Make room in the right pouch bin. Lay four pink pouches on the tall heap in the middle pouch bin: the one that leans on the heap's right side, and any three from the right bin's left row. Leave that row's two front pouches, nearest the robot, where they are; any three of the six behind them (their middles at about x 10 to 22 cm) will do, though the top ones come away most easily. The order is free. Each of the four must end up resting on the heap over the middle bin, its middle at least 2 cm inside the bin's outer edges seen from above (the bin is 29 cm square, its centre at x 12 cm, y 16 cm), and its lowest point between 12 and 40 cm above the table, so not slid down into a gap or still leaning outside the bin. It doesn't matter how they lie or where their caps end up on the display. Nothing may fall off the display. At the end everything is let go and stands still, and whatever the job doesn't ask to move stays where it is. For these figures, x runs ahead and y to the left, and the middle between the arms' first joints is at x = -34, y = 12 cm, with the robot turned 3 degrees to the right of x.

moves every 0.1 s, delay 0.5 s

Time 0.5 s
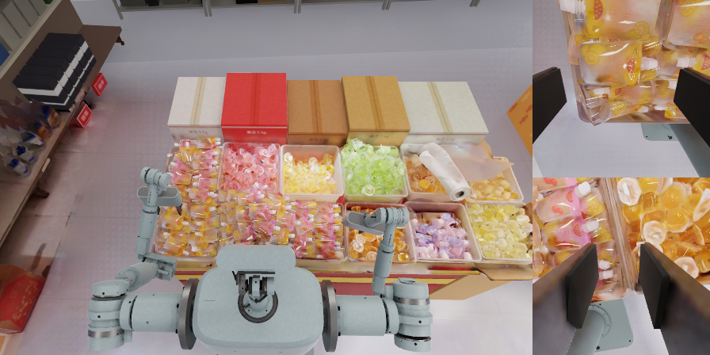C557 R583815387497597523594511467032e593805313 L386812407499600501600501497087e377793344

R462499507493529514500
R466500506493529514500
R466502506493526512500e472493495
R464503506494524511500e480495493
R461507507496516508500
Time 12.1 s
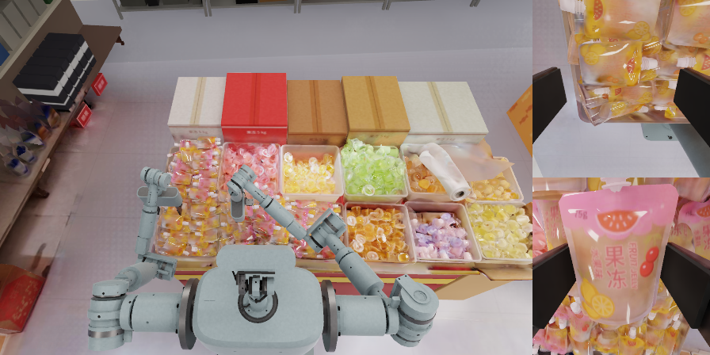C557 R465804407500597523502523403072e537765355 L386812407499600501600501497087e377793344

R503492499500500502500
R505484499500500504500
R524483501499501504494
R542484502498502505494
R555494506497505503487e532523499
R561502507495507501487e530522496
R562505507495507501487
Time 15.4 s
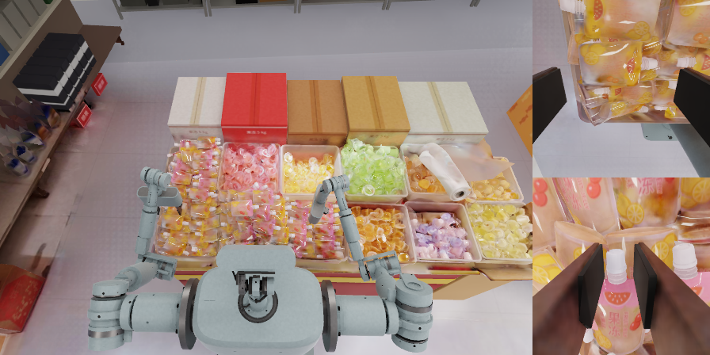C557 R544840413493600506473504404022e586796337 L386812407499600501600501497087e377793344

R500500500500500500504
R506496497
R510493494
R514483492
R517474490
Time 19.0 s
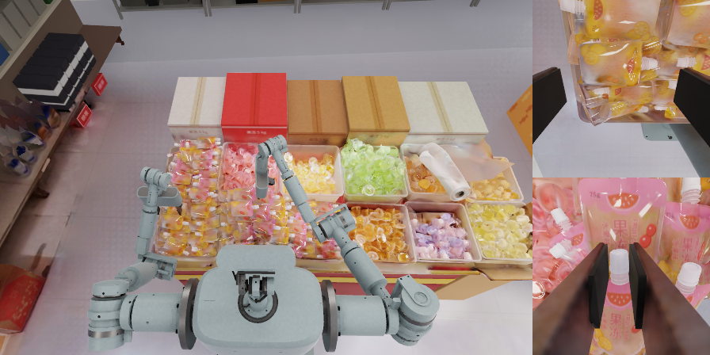C557 R484801423493600501504501400016e541759362 L386812407499600501600501497087e377793344

hold
R502492499500500502500
R504484498500500504500
R522485494499501504495
R538487488498502503495
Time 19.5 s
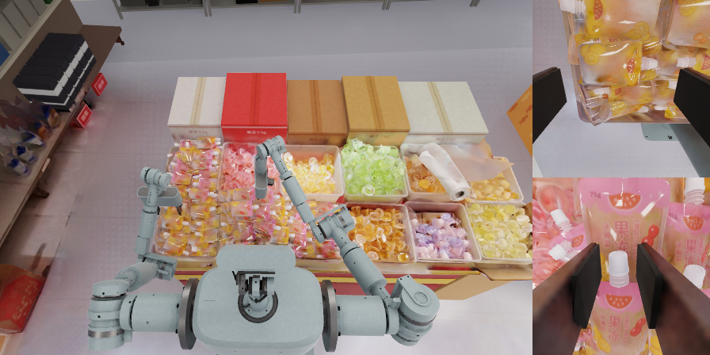C557 R484802423495600501504502400028e541759361 L386812407499600501600501497087e377793344

R551498484496503499500
R557507482495504495500
R559511481495504495500
R558512482495503496500
R555521483494503495500
R553528483494504494500
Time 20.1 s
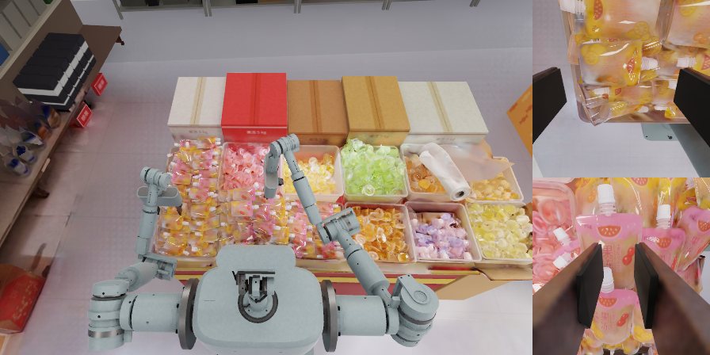C557 R495795418490600499503499400025e547764361 L386812407499600501600501497087e377793344

R545540485496503496500e524529479
R538548487497502498500e522531473
R527550489497502499500
R518548493
R511535495498501499500
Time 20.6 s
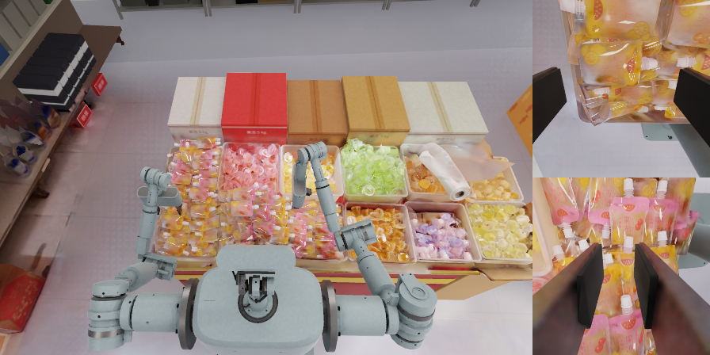C557 R525802408499599489496489401024e563776357 L386812407499600501600501497087e377793344

R507522496
R503510499
R501503500
hold
hold
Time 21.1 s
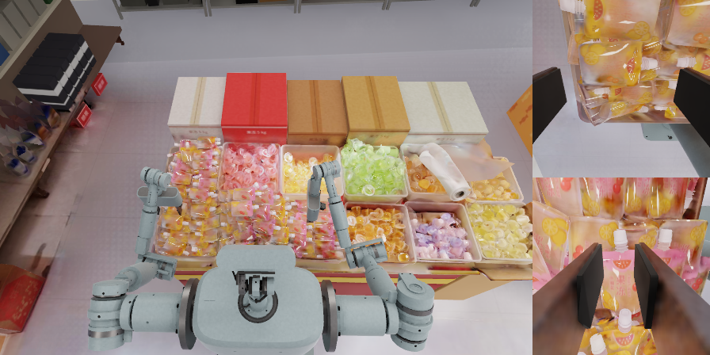C557 R540826402501599484492484402024e573789346 L386812407499600501600501497087e377793344

R501507499
R502515497
R501521496500500501500
R501524495
R501519495500499500494
R501512497500499500494
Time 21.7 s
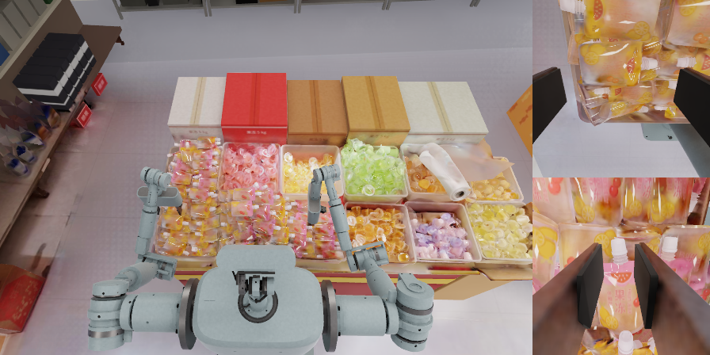C557 R541830402501599483492484402024e575791344 L386812407499600501600501497087e377793344

R500506499500500500489
R500501500500500500489
R500500500500500500491
R500500500500500500494
R500500500500500500494
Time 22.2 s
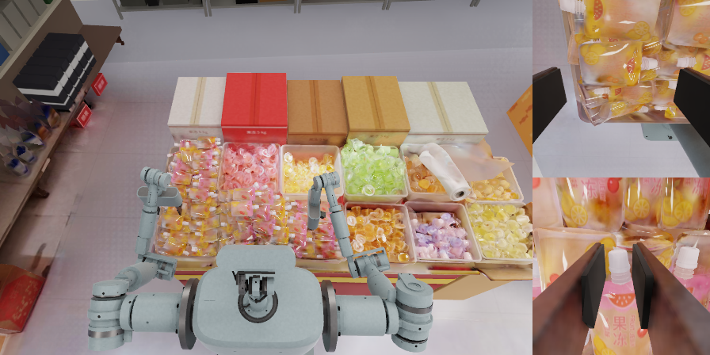C557 R542840400500599484493484402021e576794339 L386812407499600501600501497087e377793344

R500500500500500500504
R505498500
R511496499
R517493499
R521491499
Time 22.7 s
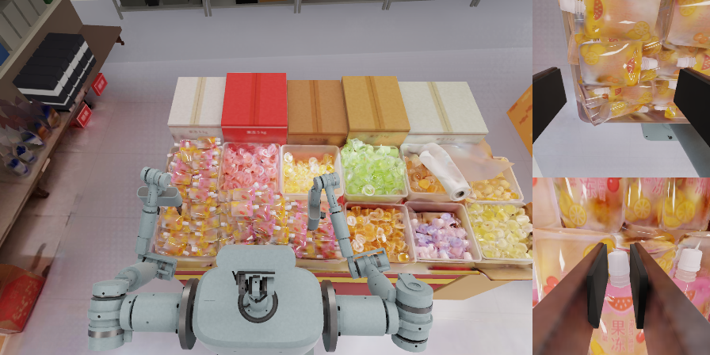C557 R542841400500599484493484402017e576794339 L386812407499600501600501497087e377793344

R519478501
R516465503
R509461505
R503461505
R501470504
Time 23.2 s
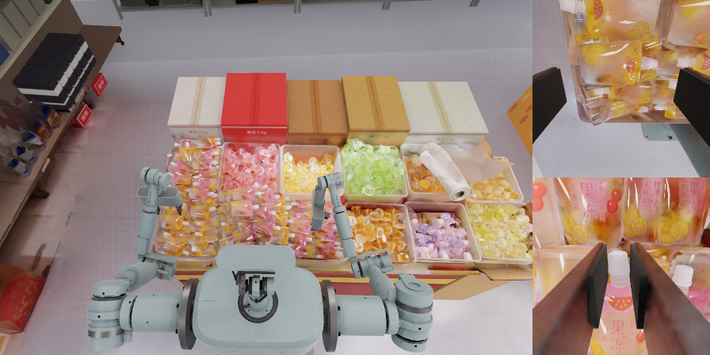C557 R547839399501599484493484402017e579794339 L386812407499600501600501497087e377793344

R501480504
R501490502
R500498500
hold
hold
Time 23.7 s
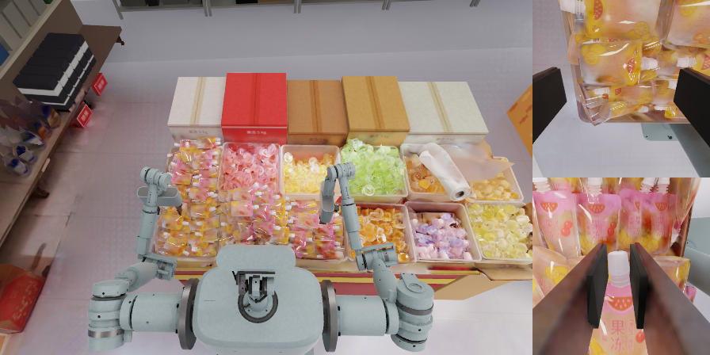C557 R554822400501599483492483402017e583790345 L386812407499600501600501497087e377793344

R495492501501500501500
R490484503502499501500
R480470506504498502500
R471459509505498503500
R458459511506497503500
R448461512506497503500
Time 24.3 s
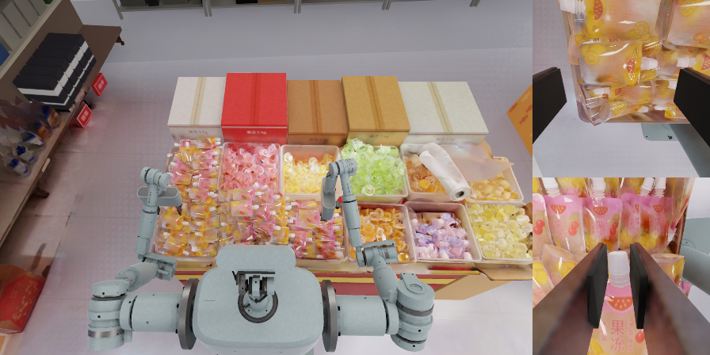C557 R554818401501599484493484402017e582788348 L386812407499600501600501497087e377793344

R440471512505497503500e453478509
R437482511503498502500e451479504
R433489509502498502500
R433493510503498502500
R435496509503498501500
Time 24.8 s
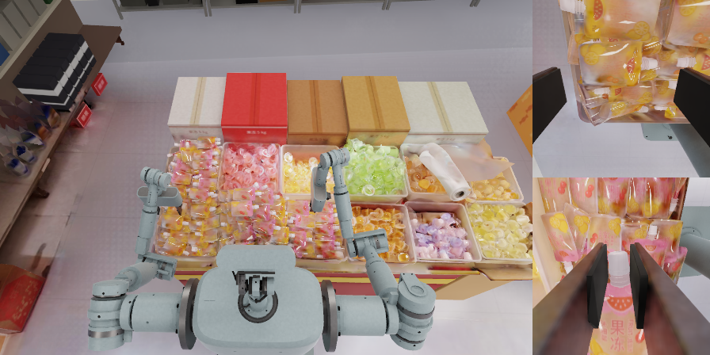C557 R538800405497600492497492400017e571780355 L386812407499600501600501497087e377793344

R437498509502499501500
R455509505501499497500
R473519502501499493500
R487517500501499494500
R496512498500500496500
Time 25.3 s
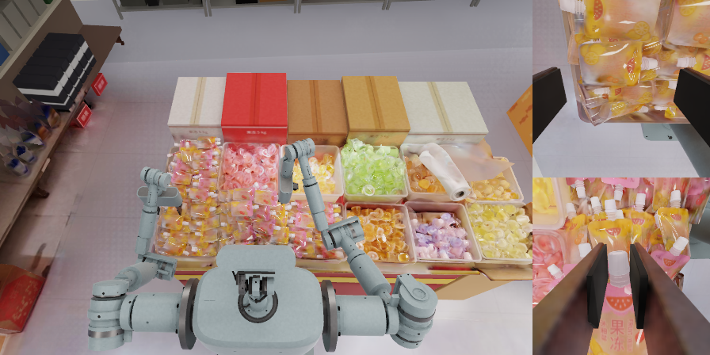C557 R504793413493600498500498400017e549769358 L386812407499600501600501497087e377793344

R499506500500500498514
R499502500500500500511e505499504
Re505500504
hold
hold
